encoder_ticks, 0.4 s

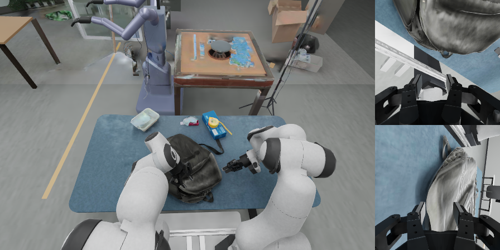R joints -8 26 -6 -131 53 107 66, 406 -183 71, -23 81 -54, -12 52 84, 44. L joints 8 -28 -24 -161 -49 115 -75, 270 60 208, -25 -49 -84, 75 -64 15, 40. Camera -98 78 1133, 62 -1 -78, 2 -100 3
1956,2343,1979,553,2651,3271,2798,44,2143,1730,1770,215,1488,3354,1198,40

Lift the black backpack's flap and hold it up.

1948,2416,2012,577,2691,3260,2747,44,2143,1730,1770,215,1488,3354,1198,40
